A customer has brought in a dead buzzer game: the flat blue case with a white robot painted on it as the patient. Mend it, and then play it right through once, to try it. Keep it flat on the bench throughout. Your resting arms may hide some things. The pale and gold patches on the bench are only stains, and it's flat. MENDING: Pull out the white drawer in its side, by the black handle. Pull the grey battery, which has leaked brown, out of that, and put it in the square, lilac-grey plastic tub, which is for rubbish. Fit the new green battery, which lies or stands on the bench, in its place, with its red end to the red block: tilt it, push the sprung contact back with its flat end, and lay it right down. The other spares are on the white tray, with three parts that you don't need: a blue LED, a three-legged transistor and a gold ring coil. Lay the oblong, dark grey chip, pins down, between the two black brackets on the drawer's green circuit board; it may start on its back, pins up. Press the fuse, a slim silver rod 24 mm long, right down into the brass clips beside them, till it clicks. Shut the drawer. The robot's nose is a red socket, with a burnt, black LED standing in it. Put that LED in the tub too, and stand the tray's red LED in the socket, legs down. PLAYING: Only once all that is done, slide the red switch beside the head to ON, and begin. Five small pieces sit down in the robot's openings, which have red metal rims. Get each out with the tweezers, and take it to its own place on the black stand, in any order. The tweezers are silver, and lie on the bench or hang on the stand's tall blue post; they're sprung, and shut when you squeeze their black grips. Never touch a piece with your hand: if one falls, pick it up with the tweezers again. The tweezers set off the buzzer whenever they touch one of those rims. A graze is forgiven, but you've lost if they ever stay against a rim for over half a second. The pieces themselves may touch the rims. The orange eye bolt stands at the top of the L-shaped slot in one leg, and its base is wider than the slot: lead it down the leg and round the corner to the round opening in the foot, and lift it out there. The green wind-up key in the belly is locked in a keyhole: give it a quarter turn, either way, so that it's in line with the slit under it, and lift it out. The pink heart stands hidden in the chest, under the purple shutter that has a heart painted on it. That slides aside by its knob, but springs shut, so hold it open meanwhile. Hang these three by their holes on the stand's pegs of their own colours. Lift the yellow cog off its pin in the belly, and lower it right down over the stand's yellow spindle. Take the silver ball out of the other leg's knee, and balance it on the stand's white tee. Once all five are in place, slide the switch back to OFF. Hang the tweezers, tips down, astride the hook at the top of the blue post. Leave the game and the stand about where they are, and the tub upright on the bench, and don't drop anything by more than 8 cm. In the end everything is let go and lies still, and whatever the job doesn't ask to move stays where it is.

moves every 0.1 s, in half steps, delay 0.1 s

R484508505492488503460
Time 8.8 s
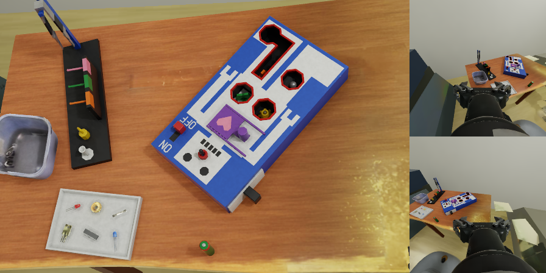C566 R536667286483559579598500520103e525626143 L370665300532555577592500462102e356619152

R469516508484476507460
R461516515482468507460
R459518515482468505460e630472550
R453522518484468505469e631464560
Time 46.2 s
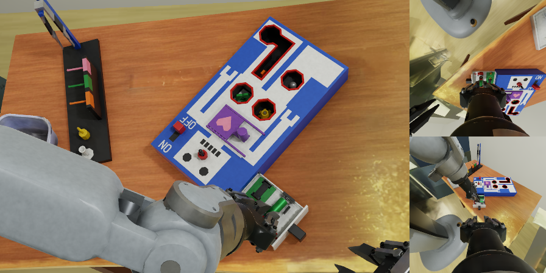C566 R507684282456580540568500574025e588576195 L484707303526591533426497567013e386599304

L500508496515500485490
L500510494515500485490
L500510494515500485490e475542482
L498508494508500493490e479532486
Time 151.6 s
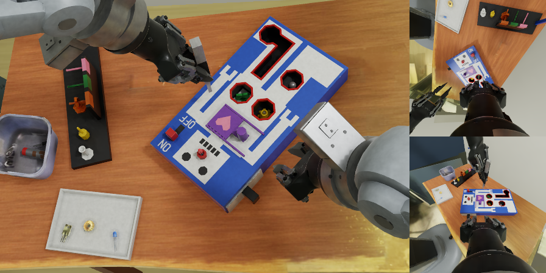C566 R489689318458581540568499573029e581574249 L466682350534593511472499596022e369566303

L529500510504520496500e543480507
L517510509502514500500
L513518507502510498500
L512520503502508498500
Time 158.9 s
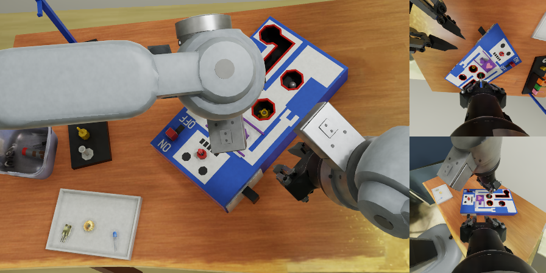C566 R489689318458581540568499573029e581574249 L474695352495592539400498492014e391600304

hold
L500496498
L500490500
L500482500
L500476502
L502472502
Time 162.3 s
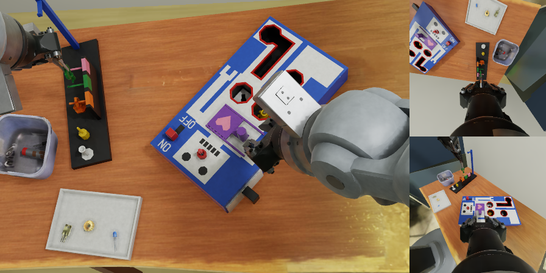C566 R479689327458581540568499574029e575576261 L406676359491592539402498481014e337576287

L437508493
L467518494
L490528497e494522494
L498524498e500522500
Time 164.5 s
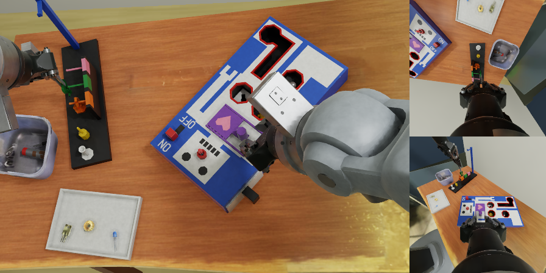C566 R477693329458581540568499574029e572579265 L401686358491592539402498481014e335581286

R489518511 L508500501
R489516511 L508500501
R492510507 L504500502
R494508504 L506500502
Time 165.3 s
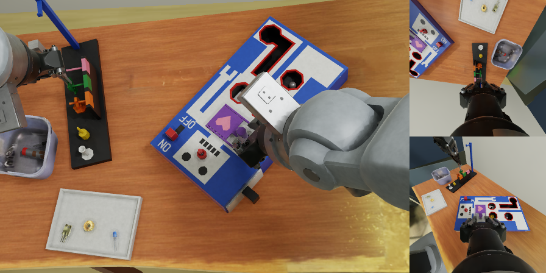C566 R473697332458581540568499574029e569582269 L403686359491592539402498481014e337581287

L508502501
L510502501
L506500502
hold
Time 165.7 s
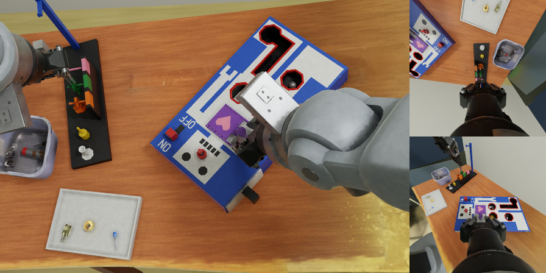C566 R474697332458581540568499574029e569583268 L405686359491592539402498481014e338582288

hold
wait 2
R500500500500500500480
R500500500500500500480
R500500500500500500485
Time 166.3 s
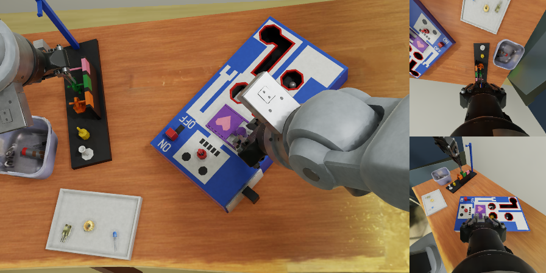C566 R474697332458581540568499573014e569583268 L405686359491592539402498481014e338582288

R498500500500500500495
R498500500500500500495
R500500500500500500495
R500500500500500500504
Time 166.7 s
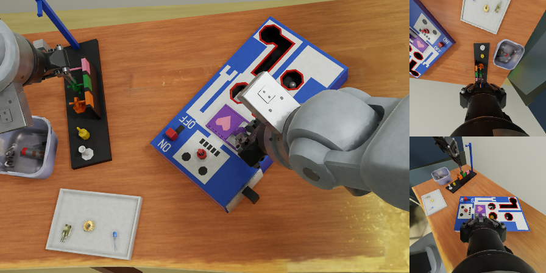C566 R474697332458581540568499573014e569583268 L405686359491592539402498481014e339582288

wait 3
R504500494 L500500500500500502514
R509500489 L500500500500500502507
R515500485 L500490500
R519500481 L498478500
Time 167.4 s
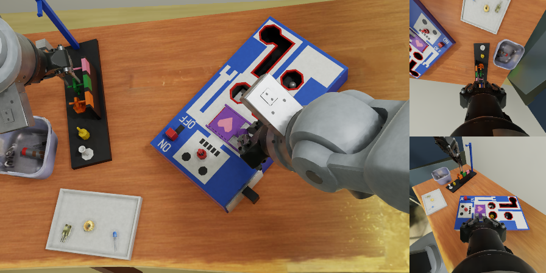C566 R475697331458581540568499573014e570582267 L405686359490592538402497481022e339581288

R519500481 L500468502
R519500481 L502464502
R517500481 L529474492500512500500
R517500483 L559484482498524500500
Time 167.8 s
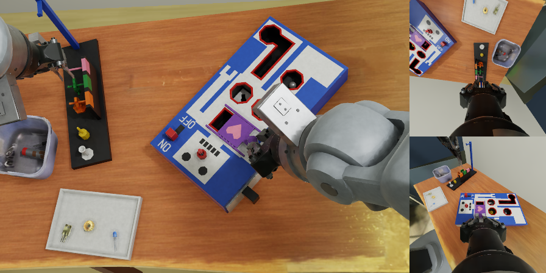C566 R478697328458581540568499573014e573582264 L405681359490592538402497482022e338580288

R513500485 L565490479498526500500
R507500491 L563494483498526500500e515510511
R502500496 L567500481498528500500e517514513
L565502479498526500500
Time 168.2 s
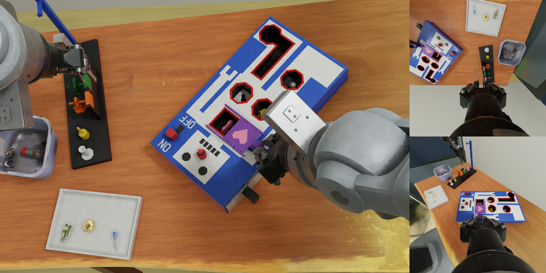C566 R480697326458581540568499573014e574581262 L419680355498593538400497502022e341579290

L564502477498526500500
L569502479498528500500
L563502479498526500500
L561502481500526500500e519514513
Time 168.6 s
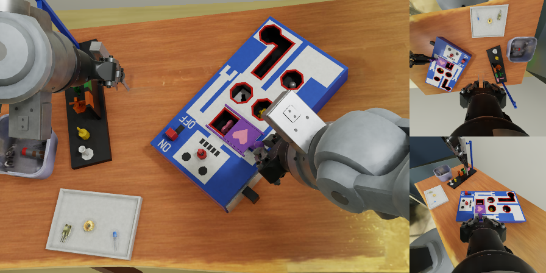C566 R480697326458581540568499573014e574581262 L431680351504593536402497518022e345581293

L565502481502528500500e521518512
L564502477500526498500
L562502477500526500500
L567502479502528500500
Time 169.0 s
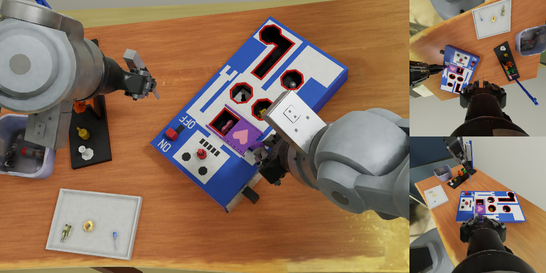C566 R480697326458581540568499573014e574581262 L444681346512593535408498538022e350583296

L563502481502526500500
L557504482502524500500
L559504482502524500500
L555504482502524500500
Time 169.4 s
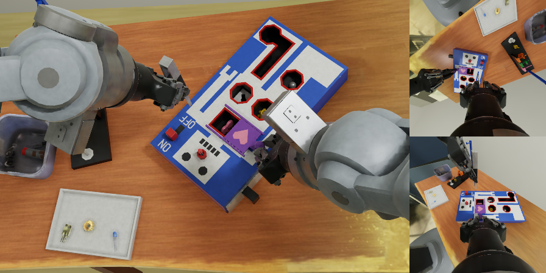C566 R480697326458581540568499573014e574581262 L458681342519592533416498555022e356583299

L533502489502514500500
L519514493502508500500
L520522495502508500500
L518524493500508500500
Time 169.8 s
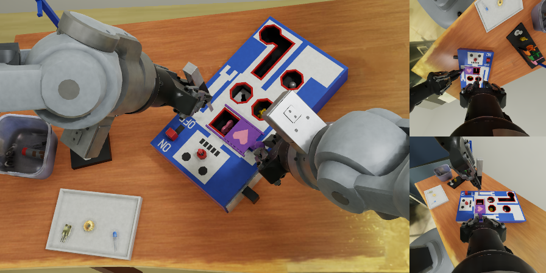C566 R480697326458581540568499573014e574581262 L464683340523592532422497562022e360583301

L514518497500508500500e517490507
L510514497e517486509
L508508501502504502500
L508506501
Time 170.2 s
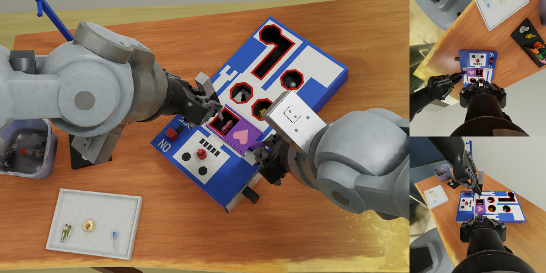C566 R480697326458581540568499573014e574581262 L466686339524592531424498565022e362583302

L508508499502504500500
L508510497
L508512495500504500500e512490505
L506506500e512484505
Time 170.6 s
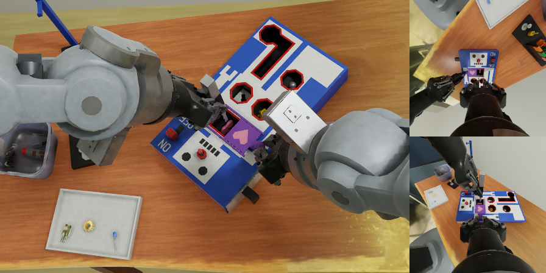C566 R480697326458581540568499573014e574581262 L467688339525592531425498566022e364584302

L500500504
L498498504
hold
hold
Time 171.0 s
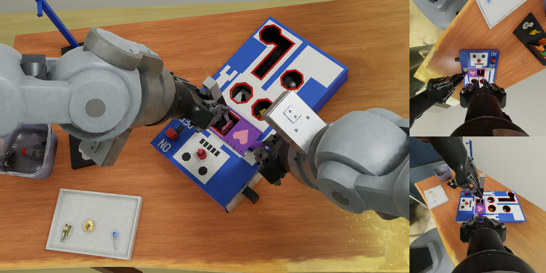C566 R480697326458581540568499573014e574581262 L468689339525592531426497567022e365582303

L500502500
L498506496
L498516496
L500524496
L500522498
L500516500
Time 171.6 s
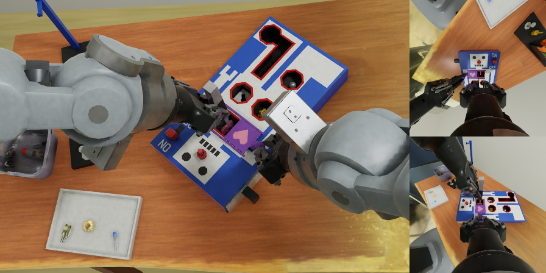C566 R480697326458581540568499573014e574581262 L468692338525592531426497567022e365584303

L500514500
L500514500e508498503
L500512500e508496503
L498510502
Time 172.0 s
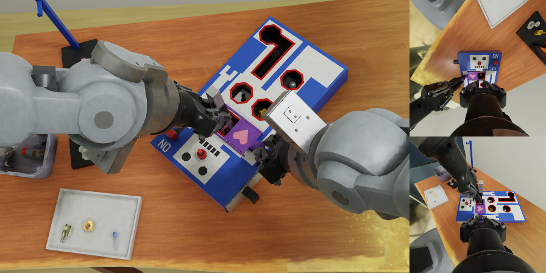C566 R480697326458581540568499573014e574581262 L468694338525592531426497567022e366584303

L498510502
L500510500
L500506498
hold
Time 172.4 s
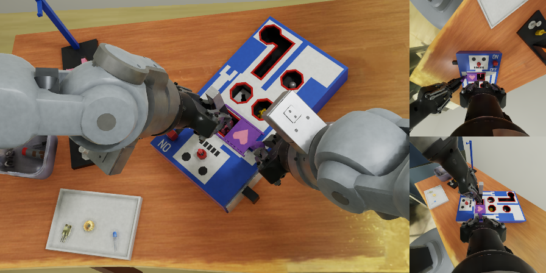C566 R480697326458581540568499573014e574581262 L467696339525592531426497567022e367584303

hold
hold
L500502500500500500488
L500502500500500500488
L500500500498500500491
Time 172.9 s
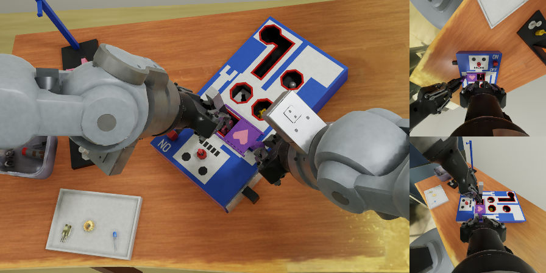C566 R480697326458581540568499573014e574581262 L467696339525592531426497567016e367585303

hold
hold
hold
L502500500500500500505
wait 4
L500492500
L500486500
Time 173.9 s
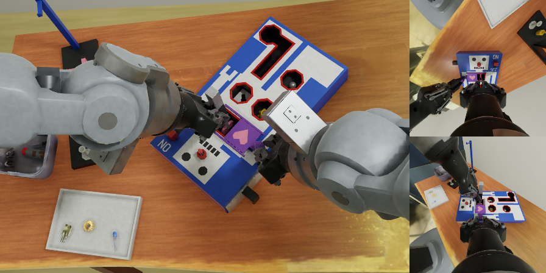C566 R480697326458581540568499573014e574581262 L467696338525592531426498567014e367584303

L500478500
L500476500
L500470500
L498466500
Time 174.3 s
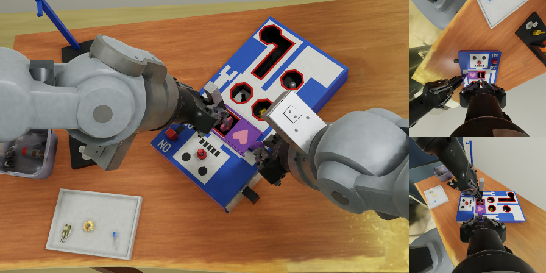C566 R480697326458581540568499573014e574581262 L468691339525592530426498567014e366582303

L498456500
L500448500
L475456512500490500500
L448468524498480502500
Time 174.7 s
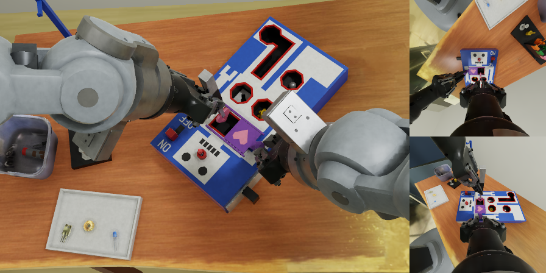C566 R480697326458581540568499573014e574581262 L466682339524592531424498565014e363577302

L447482522498480502500
L452486524500480500500
L440494525498476500500
L440496527498476502500
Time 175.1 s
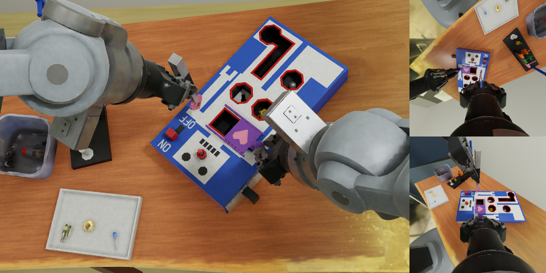C566 R480697326458581540568499573014e574581262 L454679344518593533414498552014e357575300

L442494526498476502500
L438494529500474500500
L438496531500476500500
L440496527500476502500
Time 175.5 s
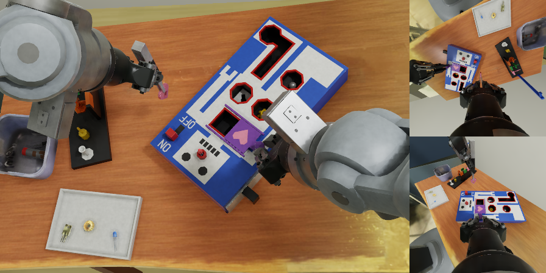C566 R480697326458581540568499573014e574581262 L444679349512593534408498538014e352575297

L436494531502472502500
L442494530502476500500e473514484
L442496528500476500500e473518484
L434498527500474500500
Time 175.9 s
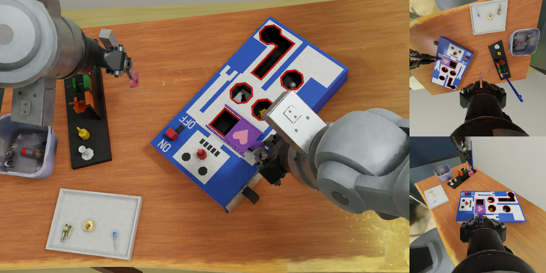C566 R480697326458581540568499573014e574581262 L431677355505593536402497519014e347576294

L440498527502476500500
L440498527502476500500
L436498527502474500500
L438498527502474502500
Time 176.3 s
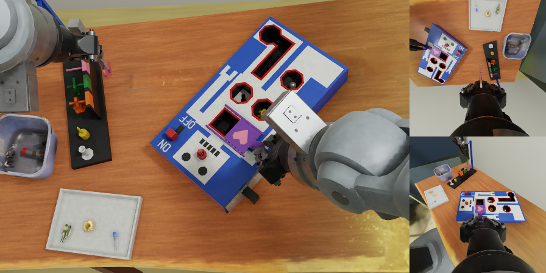C566 R480697326458581540568499573014e574581262 L419676361498593538400498501014e343577292

L438500525502476502500e481516485
L436498525504474500500e477520484
L434500525504474500500
L437504511502486500500
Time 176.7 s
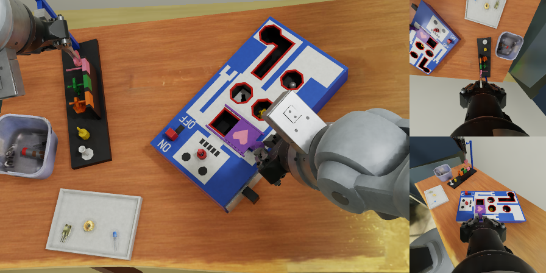C566 R480697326458581540568499573014e574581262 L407676366491592539401498484014e339579288

L438508499500494500500
L443510494
L471520494
L482528495
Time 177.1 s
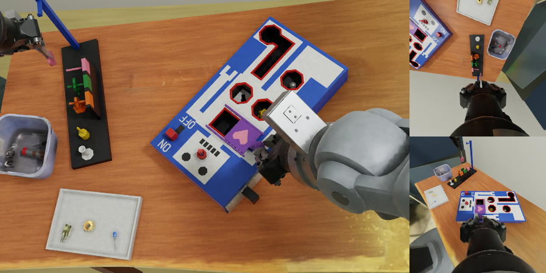C566 R480697326458581540568499573014e574581262 L397677366491592539402498481014e334580285

L488526495
L492522499e498518498
L498520500e502520500
L498522498
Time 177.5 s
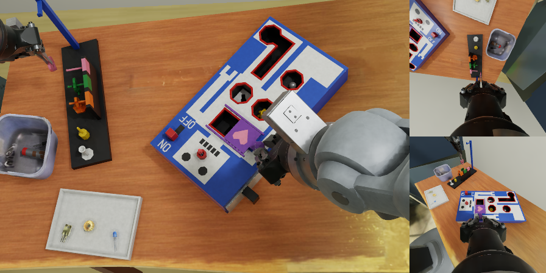C566 R480697326458581540568499573014e574581262 L396682365491592539402498481014e334582284

L500514500
L504510502
L504510502
L504512502
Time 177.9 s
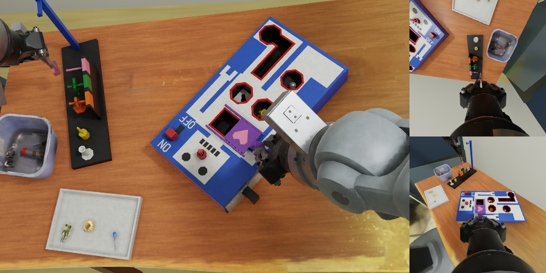C566 R480697326458581540568499573014e574581262 L397684366491592539402498481014e335583285

L504514502
L506514500
L502508500
L498504500
